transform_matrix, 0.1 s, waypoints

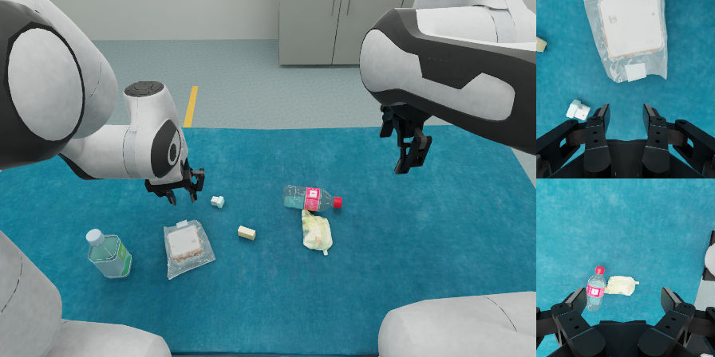R 339 -238 313, 2 0 -100, -100 -4 -2, 85. L 432 206 80, -1 0 -100, -12 99 0, 40. Camera -86 9 772, 63 -2 -77, -5 -100 -1
right matrix: 0.041 -0.999 0.023 0.339 -0.999 -0.041 -0.002 -0.238 0.003 -0.023 -1.000 0.313; gripper: 0.085
left matrix: -0.993 -0.117 -0.006 0.432 -0.117 0.993 -0.003 0.206 0.006 -0.002 -1.000 0.080; gripper: 0.040

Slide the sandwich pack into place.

left matrix: -0.993 -0.115 -0.020 0.432 -0.115 0.993 -0.001 0.206 0.020 0.001 -1.000 0.064
